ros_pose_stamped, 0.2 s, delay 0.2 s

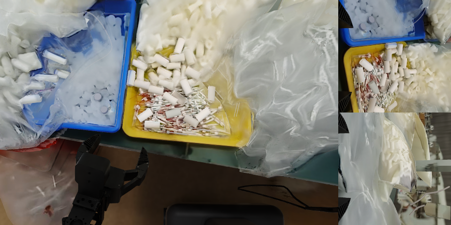R 364 -437 246, 89 37 -27, 38 -92 -1, 94. L 263 340 110, 78 -20 -59, -26 -97 -1, 94. Camera 175 241 780, 22 0 -97, 2 -100 1
right_pose: {position: {x: 0.3637, y: -0.4372, z: 0.2455}, orientation: {x: -0.783, y: -0.152, z: -0.591, w: 0.120}}
right_gripper: {position: 0.0944}
left_pose: {position: {x: 0.2630, y: 0.3398, z: 0.1102}, orientation: {x: 0.883, y: -0.119, z: 0.450, w: 0.055}}
left_gripper: {position: 0.0944}

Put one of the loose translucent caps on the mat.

left_pose: {position: {x: 0.2822, y: 0.3571, z: 0.1049}, orientation: {x: 0.925, y: -0.109, z: 0.358, w: 0.058}}
left_gripper: {position: 0.0491}
